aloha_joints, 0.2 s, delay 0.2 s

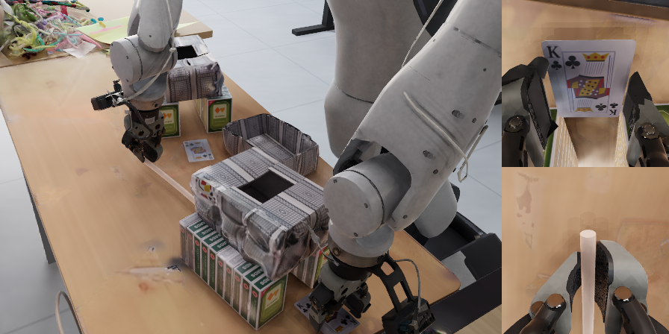R joints -4 -71 -21 -68 149 42 -63, 456 -142 34, 3 -17 -99, -98 -22 1, 10. L joints 155 53 -101 -88 -152 22 4, 369 367 34, 0 -8 -100, 99 12 -1, 52. Camera 745 679 630, -46 -67 -58, -84 53 5
[2.711, 0.931, -1.768, -1.543, -2.659, 0.391, 0.078, 0.43, -0.078, -1.246, -0.358, -1.180, 2.594, 0.739, -1.091, 0.08]

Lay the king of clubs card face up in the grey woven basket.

[2.483, 0.870, -1.684, -1.657, -2.637, 0.479, 0.096, 0.39, -0.084, -1.148, -0.376, -1.168, 2.488, 0.798, -0.980, 0.00]
